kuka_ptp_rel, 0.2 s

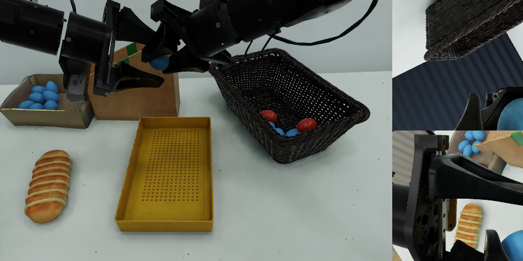R joints 27 123 -79 91 35 -62, 416 75 215, 27 79 -55, 37 -61 -69, 33. L joints -6 120 -70 -83 58 -20, 421 82 209, 24 -86 -45, 89 0 46, 64. Camera 29 13 416, 75 2 -66, 1 -100 -2

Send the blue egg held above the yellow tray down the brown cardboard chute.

R: PTP_REL {A1 0.00, A2 0.06, A3 -0.07, A4 0.01, A5 0.00, A6 -0.01}
R: GRIP(22.7)
L: PTP_REL {A1 -0.03, A2 -0.09, A3 0.18, A4 -0.07, A5 -0.14, A6 0.09}
L: GRIP(60.2)
